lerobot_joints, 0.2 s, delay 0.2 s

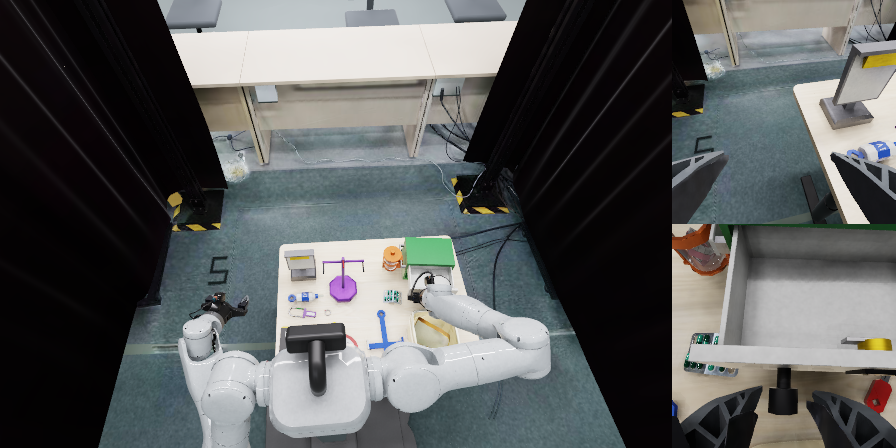R joints 47 -8 -88 -114 112 15 -30, 346 -385 118, 41 -5 -91, -10 -99 1, 39. L joints 119 -78 -123 -132 1 49 -46, 353 315 227, 77 -19 -61, -23 -97 1, 79. Camera -155 -43 1414, 56 -1 -83, -5 -100 -2
{"right_j1.pos": 46.6, "right_j2.pos": -7.8, "right_j3.pos": -88.3, "right_j4.pos": -114.3, "right_j5.pos": 111.7, "right_j6.pos": 15.5, "right_j7.pos": -30.0, "right_grip.pos": 50, "left_j1.pos": 118.9, "left_j2.pos": -77.9, "left_j3.pos": -122.8, "left_j4.pos": -132.1, "left_j5.pos": 1.2, "left_j6.pos": 49.3, "left_j7.pos": -45.9, "left_grip.pos": 100}

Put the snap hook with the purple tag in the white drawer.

{"right_j1.pos": 66.4, "right_j2.pos": -17.3, "right_j3.pos": -108.8, "right_j4.pos": -120.3, "right_j5.pos": 116.3, "right_j6.pos": 12.0, "right_j7.pos": -25.3, "right_grip.pos": 50, "left_j1.pos": 118.9, "left_j2.pos": -77.9, "left_j3.pos": -122.8, "left_j4.pos": -132.1, "left_j5.pos": 1.2, "left_j6.pos": 49.3, "left_j7.pos": -45.9, "left_grip.pos": 100}
